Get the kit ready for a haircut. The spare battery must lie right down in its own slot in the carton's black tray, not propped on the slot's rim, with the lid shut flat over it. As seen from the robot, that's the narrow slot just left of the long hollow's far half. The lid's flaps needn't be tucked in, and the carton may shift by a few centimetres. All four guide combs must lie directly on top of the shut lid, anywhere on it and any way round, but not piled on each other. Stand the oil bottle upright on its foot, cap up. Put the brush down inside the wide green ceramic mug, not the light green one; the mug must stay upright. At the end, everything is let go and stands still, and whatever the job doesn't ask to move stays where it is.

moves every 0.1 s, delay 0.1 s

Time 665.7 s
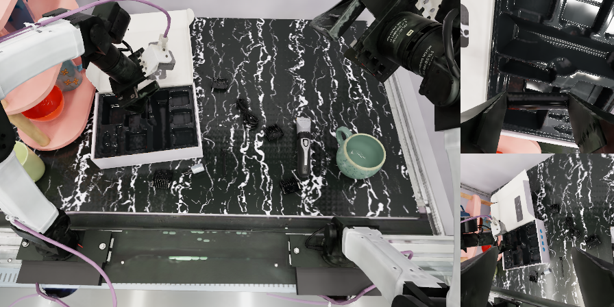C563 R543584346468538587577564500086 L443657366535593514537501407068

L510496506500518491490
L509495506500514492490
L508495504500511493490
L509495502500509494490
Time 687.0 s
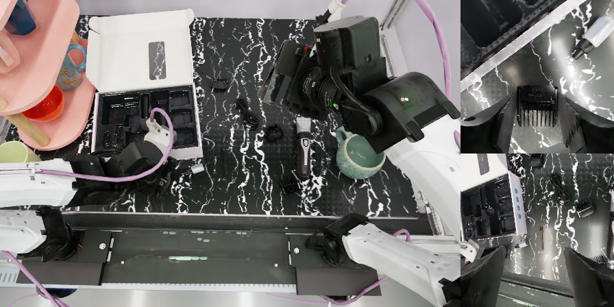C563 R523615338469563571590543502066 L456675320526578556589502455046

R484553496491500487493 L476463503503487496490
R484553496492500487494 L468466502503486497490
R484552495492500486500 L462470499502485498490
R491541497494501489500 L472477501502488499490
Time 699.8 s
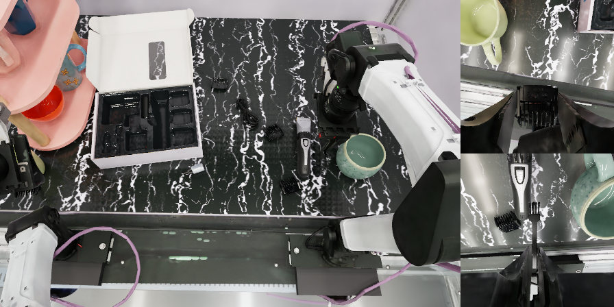C563 R556648329501599511600499496005 L397643307492584554598498517046

R525480495494494504496 L496496506503500502490
R525481495494494504496 L497496506503500502490
R527481495494494504496 L497496506503500502490
R531479496493495504496 L497496506503500502490
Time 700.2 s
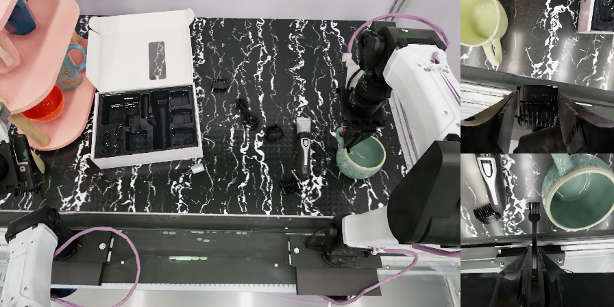C563 R567644329501600504600499496004 L397643307492584554598498517046

R524483498496497504496 L497496505503500502490
R519490496496496503496 L497496505503500502490
R516496495496496503496 L497496505503500502490
R516498497496496503496 L497496505503500502490
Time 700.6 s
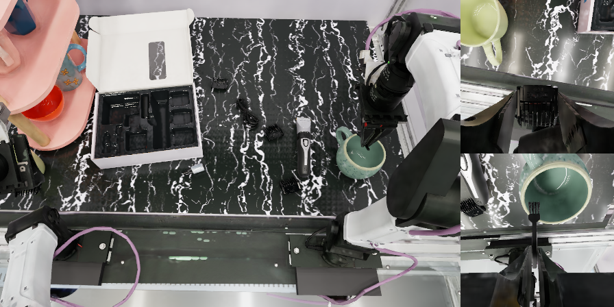C563 R575642329501600498600499496004 L397643307492584554598498517046

R515497500497498503496 L497496505503500502490
R509498501499497502496 L497496505
R505499501500497502496 L498497504
R503501500 L498498503
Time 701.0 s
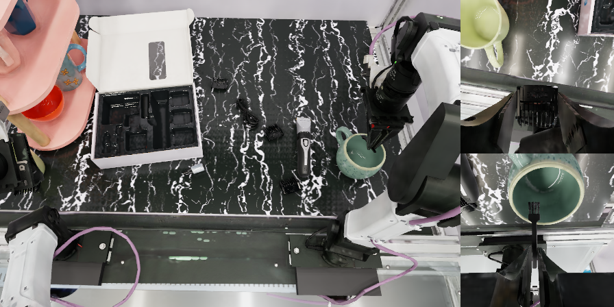C563 R579644328499600493600501497004 L396642308491583555598499517046

R504503500 L499498502
R504506500500499502496
R504508500
R503507500
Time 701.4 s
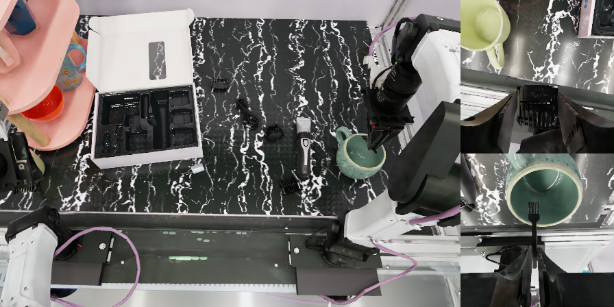C563 R580645328499600493600501498004 L396642309491583556598499517046

R502504500
hold
hold
hold
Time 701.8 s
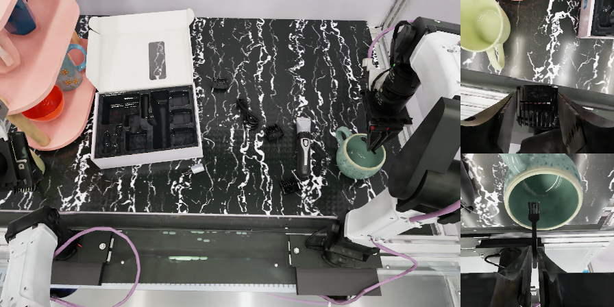C563 R580647329499600492600501498004 L396642309491582556599499517046

hold
hold
R498499499
R498499500
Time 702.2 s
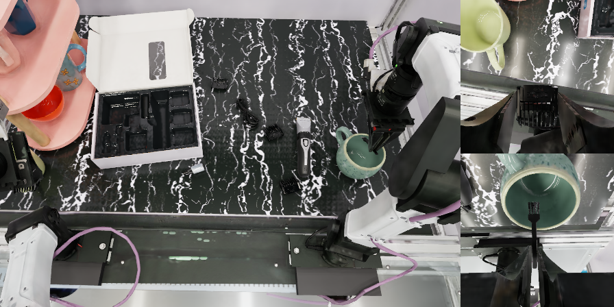C563 R581647328499600492600501499004 L396642309491582556599499517046

R498499500
R498498500
R498498500
R498498500
R498498500
R499510500
R500522500
R501532501
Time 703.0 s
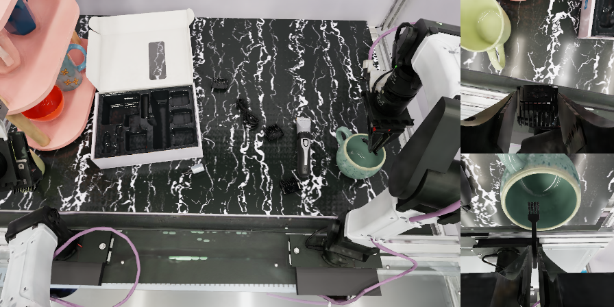C563 R581648328499600491600501499004 L396642309491582556599500517046

R502533504
R503528508504501500497
R503525509504501500497
R502521509503501500497
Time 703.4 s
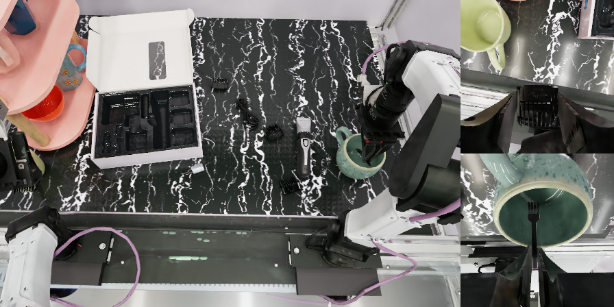C563 R581657326498600491600502499004 L396642309491582556599500517046

R502519508
R501516506
R501514505
R500511504
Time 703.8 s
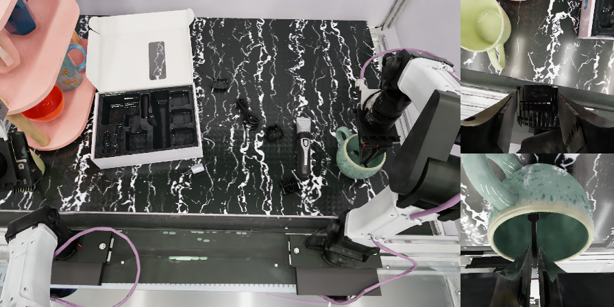C563 R582662327499600493600501498004 L396642309491582556599500517046

R500512501
R499513500
R500512501
R500509501500500501514
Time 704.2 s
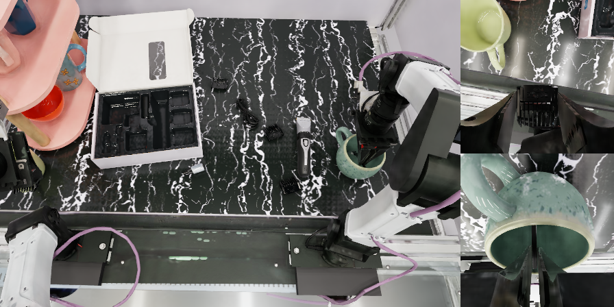C563 R582665328499600493600501498004 L396642309491582556599500517046

R500506501500500501510
R499504501500500501509
R499503502
R499503501
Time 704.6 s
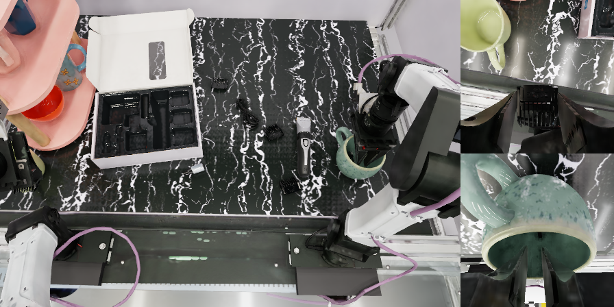C563 R582666328499600494600501498014 L396642309491582556599500517046

R499503501
R499503501
R499503501
R499503501
R499503501
R499502500
hold
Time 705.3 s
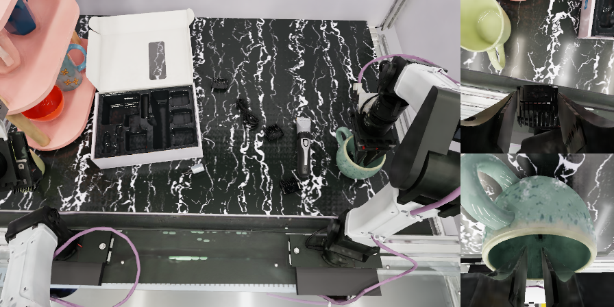C563 R582666328498600493600501498014 L396642309491582556599500517046

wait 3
R500483503502499500500
R501465505504497498500
R497453505504492498500
R492444505504487497500
R479454498502481496500
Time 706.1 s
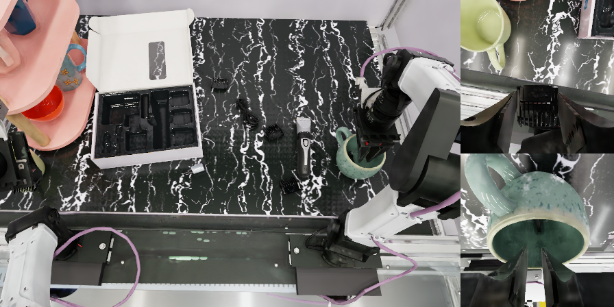C563 R582660329499600496600501501014 L396642309491582556599500517046

R467468491498476496500
R459484488496476496500
R458493489497478495500
R468498490498484495500
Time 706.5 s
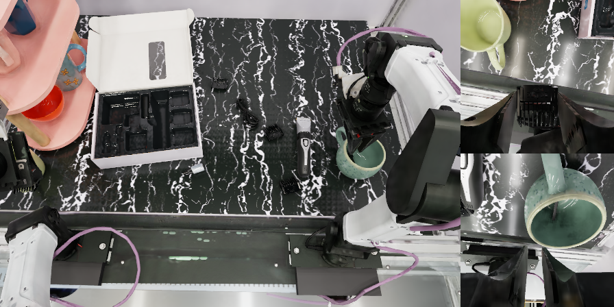C563 R571652330500600497597500524014 L396642309491582556599500517046

R467500490499485494505
R466500493500485494505
R470499495501487494500
R468500497501486495500
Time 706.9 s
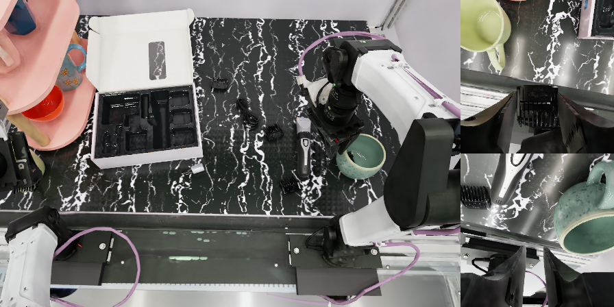C563 R557654328504600494588499547019 L396642309491582556599500517046

R467502499501487494500
R470502501501488494500
R466503502501486495500
R464501505503486495500
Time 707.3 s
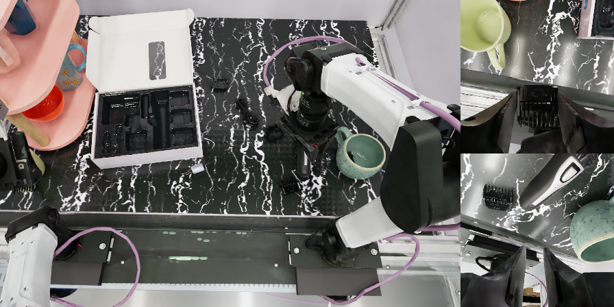C563 R549655326508599493580498560019 L396642309491582556599500517045

R467498507505488496500
R462497508505486497506
R460497508506485497506
R466496508505487497500
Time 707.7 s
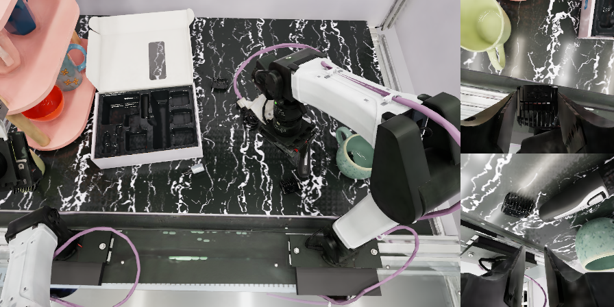C563 R538657325511599493569497573022 L396642309491582556599500517046

R462498506505484497500
R461498506505483497500
R467497507506485497500
R462498506506483497500
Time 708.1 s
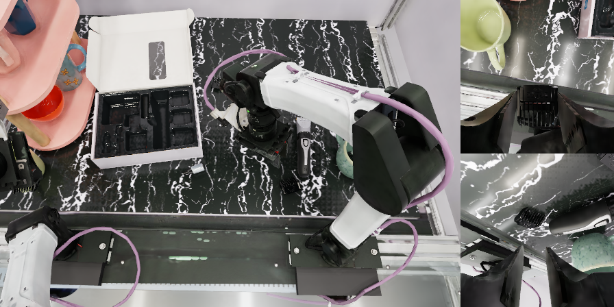C563 R527658325515599496554496584024 L396642309491582556599500517046

R462497506506482497500
R467496507506484497500
R463497505505481497506
R462497505505480497506
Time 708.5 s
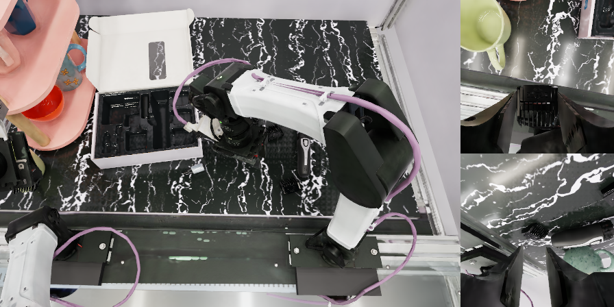C563 R516660324517599499539494592025 L396642309491582556599500517046

R468496506505483497500
R465497504505481497500
R464497503505480496500
R469495504505483497500
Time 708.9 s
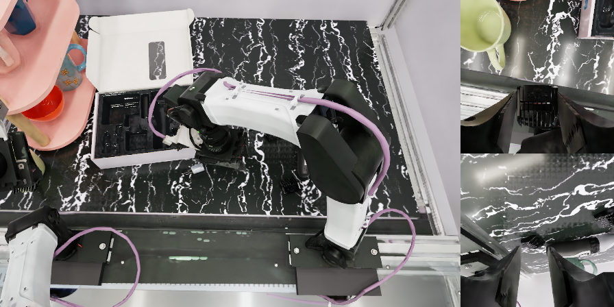C563 R505661325518598504521492597030 L396642309491582556599500517046

R465496502504481496500
R465496502504479496500
R470494504505483496500
R467496502505480496506
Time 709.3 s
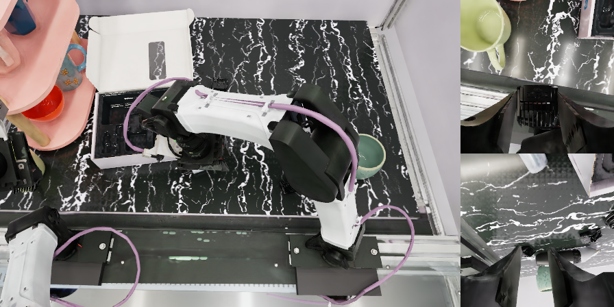C563 R495663325518598508505491599030 L396642309491582556599500517046

R469496501504480495506
R471495502504482496500
R474500502504483496500
R482502501504485496500
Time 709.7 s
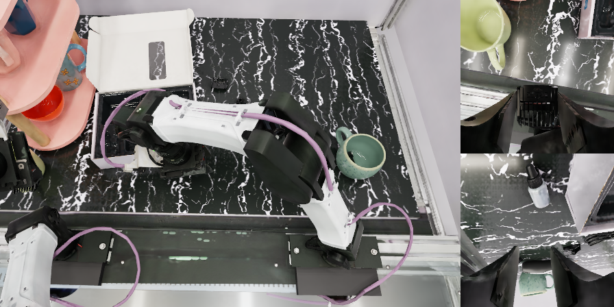C563 R485665325518598513488490599035 L396642309491582556599500517046

R484502502504486496500
R485502503504488497500
R486501504505490499500
R488501504505492500500
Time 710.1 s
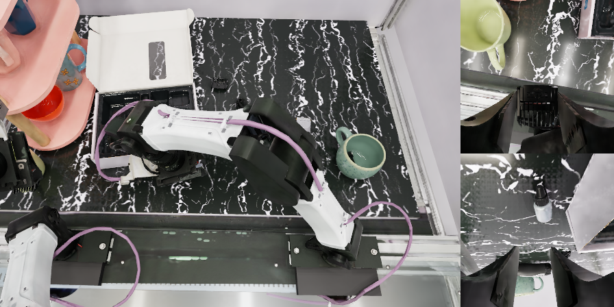C563 R482668324520597514476491597035 L396642309491582556599500517046

R489501504505493501500
R491504503505494500500
R493506502504494499500
R495508501504495498500
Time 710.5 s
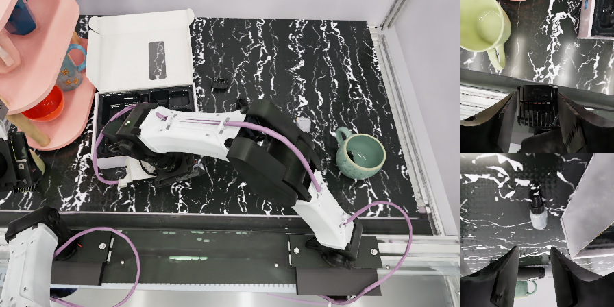C563 R480669325518597516472489595035 L396642309491582556599500517046

R497506500503496498500
R498503500503497498500
R498500500503497499500
R498499499503498499500
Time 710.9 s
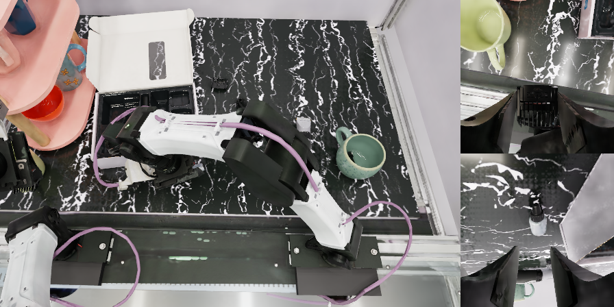C563 R479671325518597517470489595035 L396642309491582556599500517046

R499499499503498498500
R499499499503498498500
R499499499503498498500
R499499499503498498500
R499499499503498498500
R499499499503498498500
